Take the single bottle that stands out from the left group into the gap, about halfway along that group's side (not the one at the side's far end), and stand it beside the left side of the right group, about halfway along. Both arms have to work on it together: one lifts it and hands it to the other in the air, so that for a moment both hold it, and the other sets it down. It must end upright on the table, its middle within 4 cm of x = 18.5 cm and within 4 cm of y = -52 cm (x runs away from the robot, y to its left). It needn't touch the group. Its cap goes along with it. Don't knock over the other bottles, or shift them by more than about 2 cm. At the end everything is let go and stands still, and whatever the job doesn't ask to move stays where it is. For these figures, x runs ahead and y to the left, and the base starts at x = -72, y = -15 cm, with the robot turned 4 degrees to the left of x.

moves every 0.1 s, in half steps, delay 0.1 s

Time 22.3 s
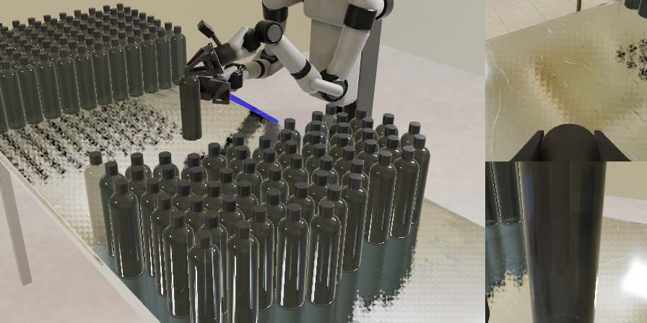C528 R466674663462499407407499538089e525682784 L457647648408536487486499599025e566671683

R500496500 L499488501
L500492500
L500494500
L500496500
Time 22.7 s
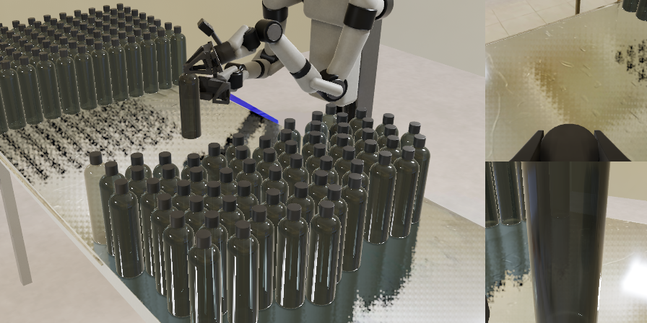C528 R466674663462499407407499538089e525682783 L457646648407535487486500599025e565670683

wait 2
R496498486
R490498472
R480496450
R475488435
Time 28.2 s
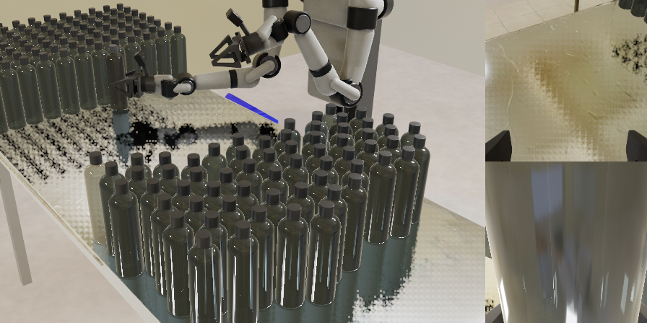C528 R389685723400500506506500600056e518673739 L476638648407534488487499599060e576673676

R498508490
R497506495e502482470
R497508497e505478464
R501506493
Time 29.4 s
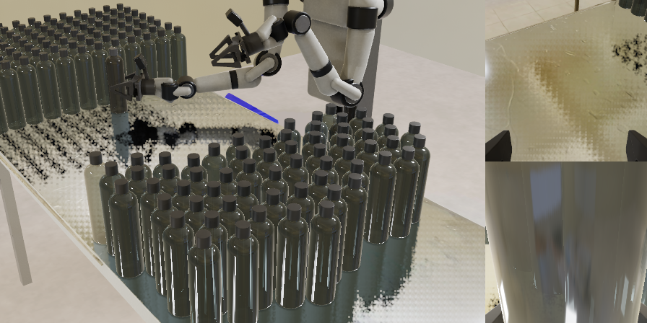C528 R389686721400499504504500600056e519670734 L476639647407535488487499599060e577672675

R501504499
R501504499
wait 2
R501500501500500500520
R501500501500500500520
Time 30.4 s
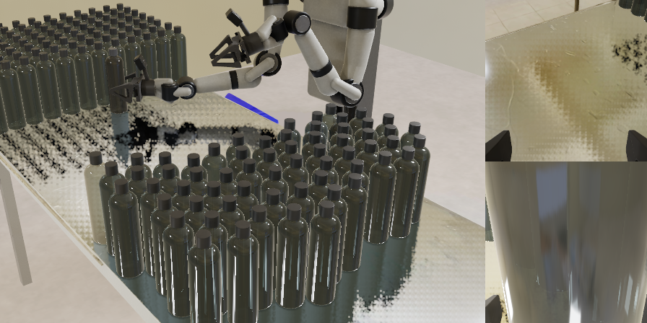C528 R389686720400499503503500600075e519671734 L476639647407535488487499599060e577672675

R500496506
R513496501
R527494500
R555496495
R579502490e590512462
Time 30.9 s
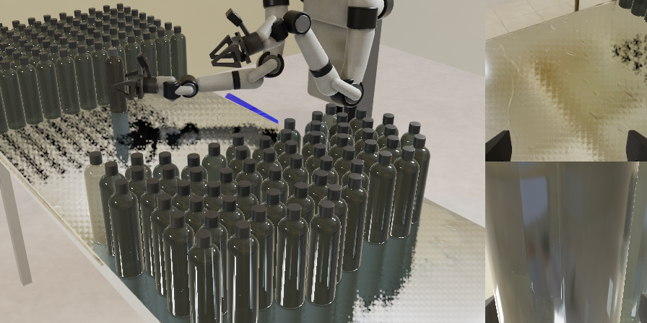C528 R393683721400497504504499600075e525672733 L476639647407535488487499599060e577672675

R579506495e590510468
R571512499498502493500
R549508498
R536508505
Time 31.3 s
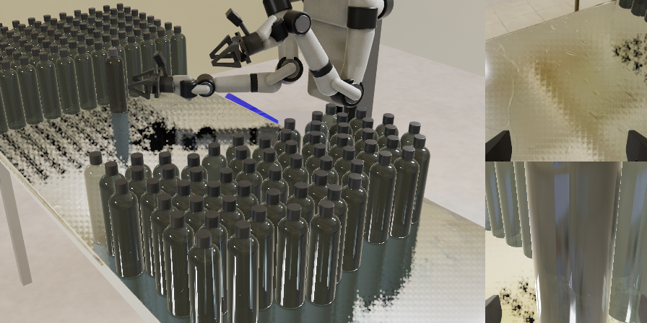C528 R407682720400497504504500600075e538675729 L476639647407535488487499599060e577672675

R518506500e515512516
R506504500e505510518
R500502506
R502500507
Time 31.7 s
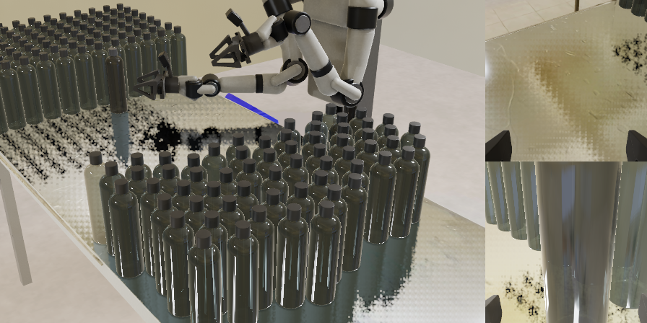C528 R409683719400498502502500600075e541676730 L476639647407535488487499599060e577672675

R502502507
R502502507
R502502504
R500500503
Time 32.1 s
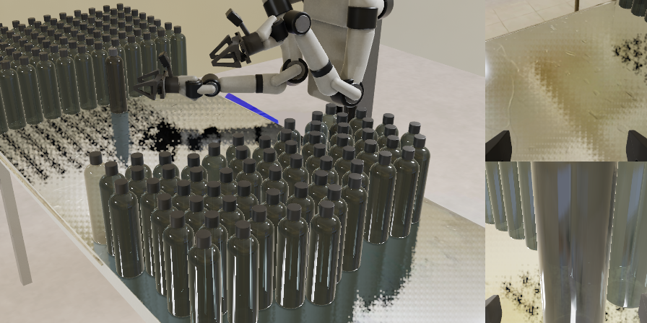C528 R409683719400499503503500600075e541676730 L476639647407535488487499599060e577672675

hold
hold
hold
hold
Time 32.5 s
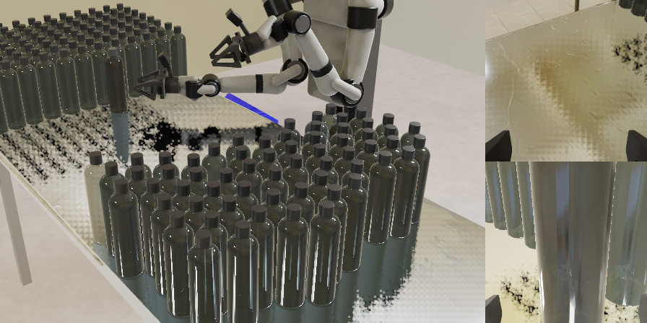C528 R409684719400499503503500600075e541676730 L476639647407535488487499599060e577672675

hold
hold
hold
hold
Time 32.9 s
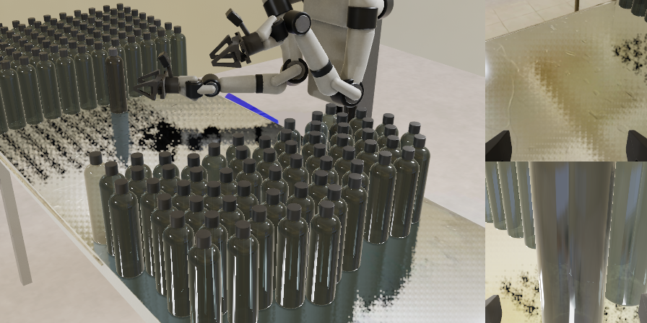C528 R409684720400499504504500600075e541676730 L476639647407535488487499599060e577672675

hold
hold
hold
hold
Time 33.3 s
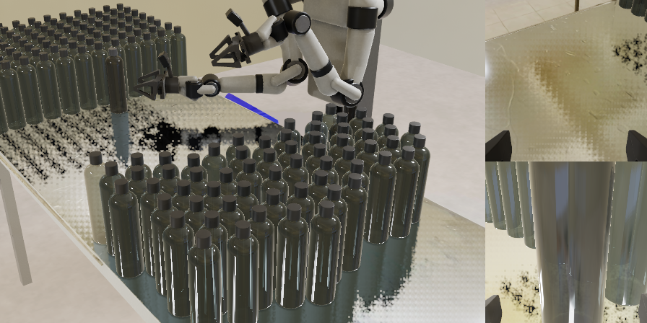C528 R409684720400499504504500600075e541676730 L476639647407535488487499599060e577672675

done
